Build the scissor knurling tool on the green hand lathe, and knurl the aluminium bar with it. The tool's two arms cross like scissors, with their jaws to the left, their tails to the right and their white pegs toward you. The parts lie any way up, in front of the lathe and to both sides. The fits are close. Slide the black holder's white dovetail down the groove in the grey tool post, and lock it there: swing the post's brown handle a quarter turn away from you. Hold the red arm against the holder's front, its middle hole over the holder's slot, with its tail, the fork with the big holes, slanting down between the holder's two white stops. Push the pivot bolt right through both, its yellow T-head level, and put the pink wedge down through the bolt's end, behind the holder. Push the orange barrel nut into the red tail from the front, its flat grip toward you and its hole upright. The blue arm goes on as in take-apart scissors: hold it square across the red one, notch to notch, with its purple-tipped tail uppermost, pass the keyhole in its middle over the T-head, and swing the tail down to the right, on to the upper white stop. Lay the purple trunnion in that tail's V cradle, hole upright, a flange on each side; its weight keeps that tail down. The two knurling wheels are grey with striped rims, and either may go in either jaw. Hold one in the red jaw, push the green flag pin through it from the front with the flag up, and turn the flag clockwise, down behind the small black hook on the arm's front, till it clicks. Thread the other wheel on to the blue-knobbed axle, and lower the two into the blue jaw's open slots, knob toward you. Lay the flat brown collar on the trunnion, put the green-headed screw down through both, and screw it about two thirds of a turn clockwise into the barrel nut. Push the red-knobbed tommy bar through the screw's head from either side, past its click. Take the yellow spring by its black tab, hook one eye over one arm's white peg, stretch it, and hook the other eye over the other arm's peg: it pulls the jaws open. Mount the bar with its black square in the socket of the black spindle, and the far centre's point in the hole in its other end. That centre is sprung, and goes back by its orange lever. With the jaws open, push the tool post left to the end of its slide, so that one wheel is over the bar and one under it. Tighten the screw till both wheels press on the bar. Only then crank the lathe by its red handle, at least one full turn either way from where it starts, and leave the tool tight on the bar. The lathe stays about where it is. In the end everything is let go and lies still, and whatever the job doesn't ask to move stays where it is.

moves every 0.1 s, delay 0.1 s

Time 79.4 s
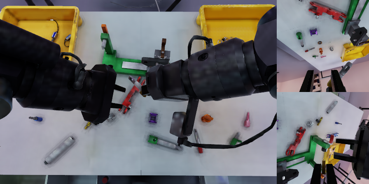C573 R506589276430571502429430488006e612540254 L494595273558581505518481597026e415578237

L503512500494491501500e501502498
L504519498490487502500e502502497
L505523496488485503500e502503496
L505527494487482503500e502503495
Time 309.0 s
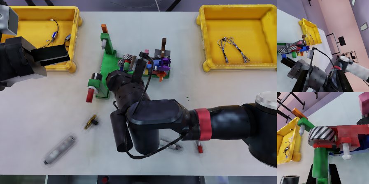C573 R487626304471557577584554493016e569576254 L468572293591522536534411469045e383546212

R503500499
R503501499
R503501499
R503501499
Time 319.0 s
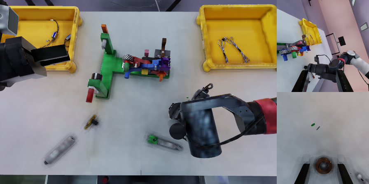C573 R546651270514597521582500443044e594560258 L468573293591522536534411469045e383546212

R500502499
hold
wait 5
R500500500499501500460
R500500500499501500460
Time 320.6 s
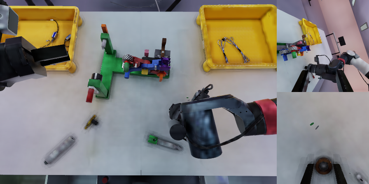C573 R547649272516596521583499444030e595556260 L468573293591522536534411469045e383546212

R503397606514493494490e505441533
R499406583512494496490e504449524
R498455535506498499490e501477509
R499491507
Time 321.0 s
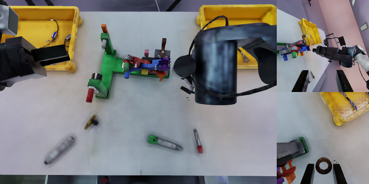C573 R548619302519591536587501450030e596542268 L468573293591522536534411469045e383546212

hold
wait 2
R488494504497497502490e496498503
R460481513493491508490e485495511
R435466521492487514490e477492516
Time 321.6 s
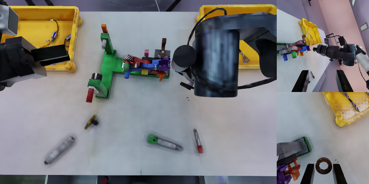C573 R543616304515593533589501454030e594541269 L468573293591522536534411469045e383546212

R444467517494489513490e480492514
R474483508498495506490e491496506
R495496502
hold
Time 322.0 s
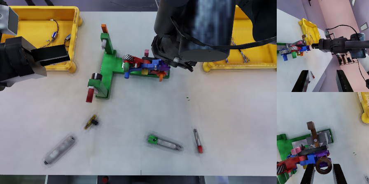C573 R526607309499596527593510465030e588538274 L468573293591522536534411469045e383546212

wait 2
R499500500
R499501500499500500490
R499502501
R499502500
R498502499499500499490
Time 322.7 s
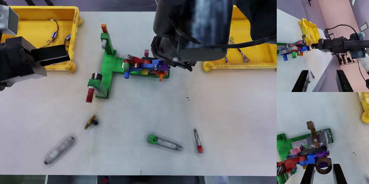C573 R526607309500597526593510465030e588539274 L468573293591522536534411469045e383546212

R499503499
R499502500
R499502500499500499490
R499503500
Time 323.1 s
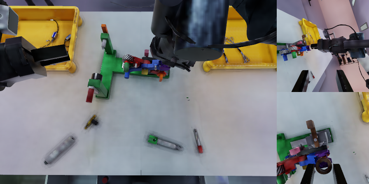C573 R526608309501597525593508464030e587539274 L468573293591522536534411469045e383546212

R499502500498500500490
R499502499
R498502500499500500490
R498502500
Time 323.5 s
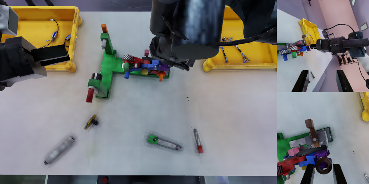C573 R526609308501597523593507464030e586540274 L468573293591522536534411469045e383546212

R499502500
R500503500
R500503500
R500503499
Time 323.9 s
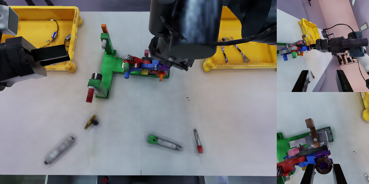C573 R525610309501597523593507464030e585540275 L468573293591522536534411469045e383546212

R499504499
R499504500
R500503500
R500503499
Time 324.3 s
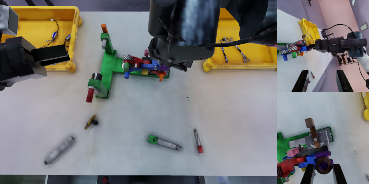C573 R525611309501597523593507464030e585541275 L468573293591522536534411469045e383546212

R500504499
R500504499
R500504500
R500504500
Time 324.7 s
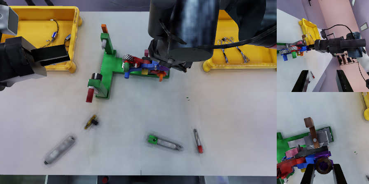C573 R525612308501597523593507464030e585541274 L468573293591522536534411469045e383546212

R500503499
R500503499
R500502500
R500502500
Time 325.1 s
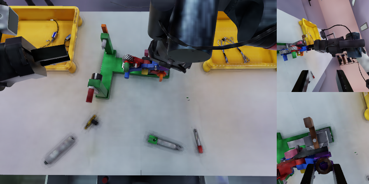C573 R525613309501597523593507464030e585541274 L468573293591522536534411469045e383546212

R500500500
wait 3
R500500500500500500516
R500500500500500500516
R500500500500500500513
hold
hold
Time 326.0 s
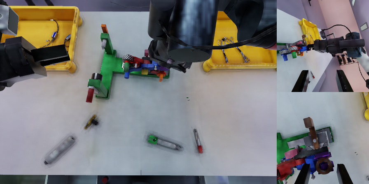C573 R525613309501597523593507464044e585541274 L468573293591522536534411469045e383546212

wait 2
R500477498
R500453496
R498465501
R499490502
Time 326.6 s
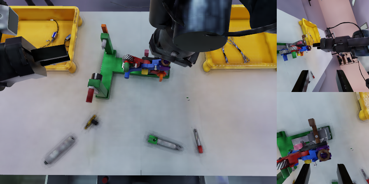C573 R525602308502597522593507464044e586537275 L468573293591522536534411469045e383546212

hold
hold
R507490497
R513480494
R509484498
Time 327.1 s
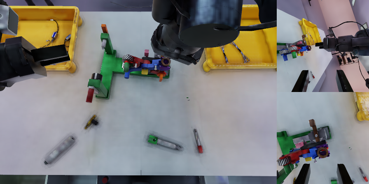C573 R528597306502597522593507464044e587534275 L468573293591522536534411469045e383546212

R502495500
hold
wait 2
R499502499500498500500e499501500
R497508494498494498500e496504501
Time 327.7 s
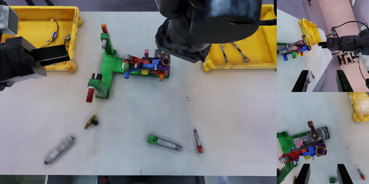C573 R528596306501597523593507465044e589533275 L468573293591522536534411469045e383546212

R495518487496489496500e492510502
R493527480494483494500e490515501
R492533473493478493500e487518501
R491536467492474492500e485521500
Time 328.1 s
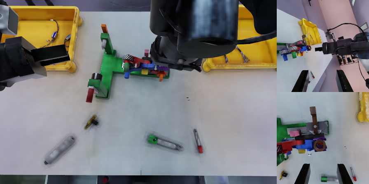C573 R526604300504598517599499485044e586537275 L468573293591522536534411469045e383546212

R490539462490471492500e482523499
R489540458489469492500e481525498
R490539455489467493500e480526496
R490537452489466494500e481526494
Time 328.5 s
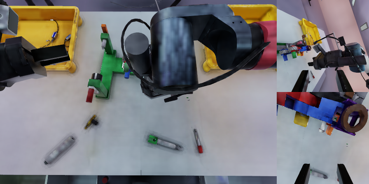C573 R521620284510599506594488531044e578546275 L468573293591522536534411469045e383546212

R492534451489466495500e480525493
R492530452489466496500e481523492
R493526455490468497500e481521491
R494522458491471498500e483519491
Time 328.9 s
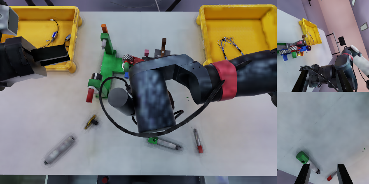C573 R518633264516599498565491576044e570556272 L468573293591522536534411469045e383546212

R495518463492475498500e485516491
R496514470494480499500e487513492
R497510478495485500500e491510494
R499505487497491500500e495506496
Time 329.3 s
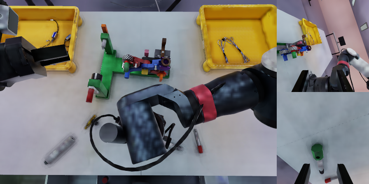C573 R516640249520598493532500595044e564562269 L468573293591522536534411469045e383546212

R499502495e498503498
R500501498
hold
hold
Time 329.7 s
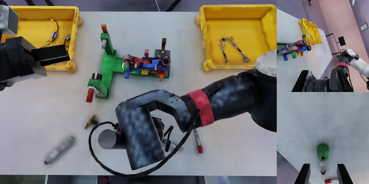C573 R516641248520598493530501595044e563563268 L468573293591522536534411469045e383546212

hold
R501505499
R502508498
R502509498501500501500
R502508499
R502506499e501498502
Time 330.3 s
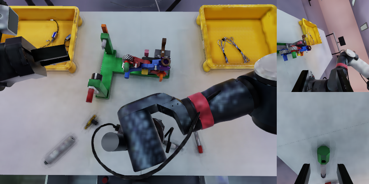C573 R516643247520598494529500596044e564564267 L468573293591522536534411469045e383546212

R502506499e499497502
R502506501
R501505501
R500505501
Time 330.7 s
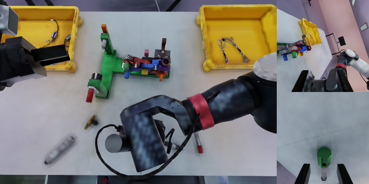C573 R517646247520598494530500596044e564564267 L468573293591522536534411469045e383546212

R500505500
R500504499
R500504499
R501504500
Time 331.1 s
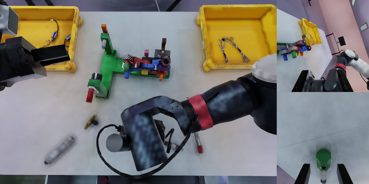C573 R517647247520598494530500596044e564565267 L468573293591522536534411469045e383546212

R501503500
R501503500
R500503500
R500503500
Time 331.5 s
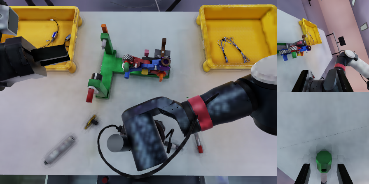C573 R517648247520598494530500596044e564565267 L468573293591522536534411469045e383546212

R500503500
R501503500
R500503500
R500503500
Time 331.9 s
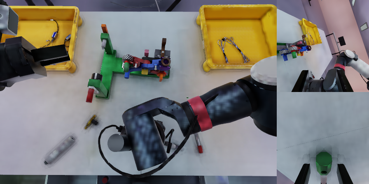C573 R518650247520598494530500596044e564565266 L468573293591522536534411469045e383546212

R500503500
R501503500
R500503500
R500502500
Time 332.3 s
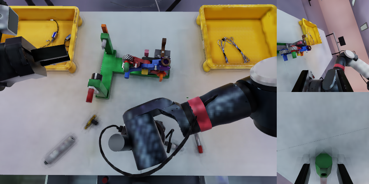C573 R518651247520598494530500596044e564566266 L468573293591522536534411469045e383546212

hold
hold
hold
R500500500500500501460
R500500500500500501460
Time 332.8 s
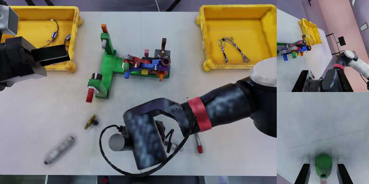C573 R518651247519598494530500596037e564566266 L468573293591522536534411469045e383546212

R500500500500500500471
R500500500500500500475
R500500500500500500475
R500500500500500500475
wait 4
R500489505
R500477511
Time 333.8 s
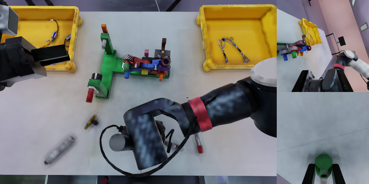C573 R518650247519598494530500596026e564565266 L468573293591522536534411469045e383546212

R499484511
R499495505
hold
hold
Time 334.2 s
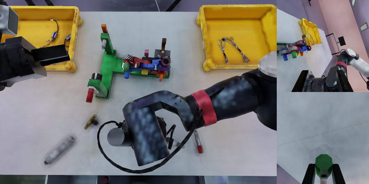C573 R518645249519598494530500596026e566563268 L468573293591522536534411469045e383546212

R500499500499501501490e502500500
R498500497497503504490e509500499
R494500493493505508490e517501496
R491498490490508512490e525502493
R488495493489511516490e533501490
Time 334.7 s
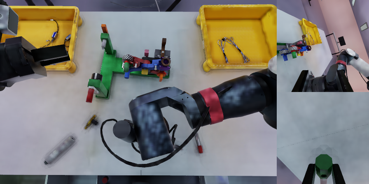C573 R516645248510599486534510594026e571563267 L468573293591522536534411469045e383546212

R487491498490512520490e539499487
R488486505492514522490e544497483
R490481514494516523490e546494479
R493475525497518524490e547490476
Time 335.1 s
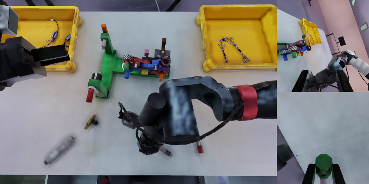C573 R509640248476594474543534584026e587562261 L468573293591522536534411469045e383546212

R500470535502518524490e547485474
R508466542506518522490e546480472
R516462547509518520490e542476471
R522459550513517518490e538472471
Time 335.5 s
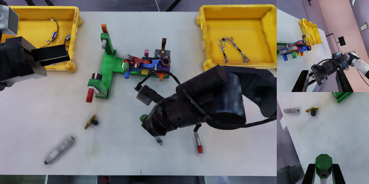C573 R509626264440579490549547574026e606555250 L468573293591522536534411469045e383546212

R528457548515515515490e533469472
R530456544516513512490e528468474
R530457540516512509490e523468478
R528459533516509507490e518469481
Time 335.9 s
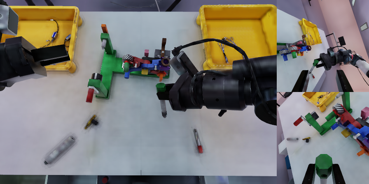C573 R520607284425563521554541573026e619543240 L468573293591522536534411469045e383546212

R525463526514507505490e513471485
R520470520511506503490e509476489
R514478514509504501490e506483492
R508487507505502501490e503490495
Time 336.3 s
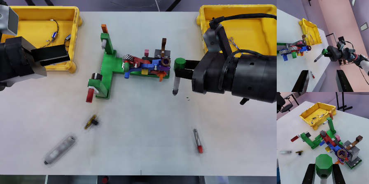C573 R529593295424552539559530575026e624532234 L468573293591522536534411469045e383546212

R503495502e501495498
hold
hold
hold
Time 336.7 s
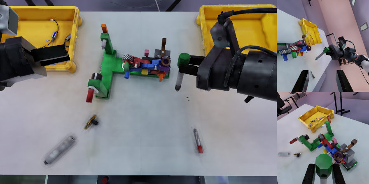C573 R530591296424550541560529575026e624530233 L468573293591522536534411469045e383546212

hold
R498497504504500501490e499503500
R493491514513499504490e498508504
R489484525521500506490e495513509
R488480530526501506490e493518510
R491483526523503506490e493515511
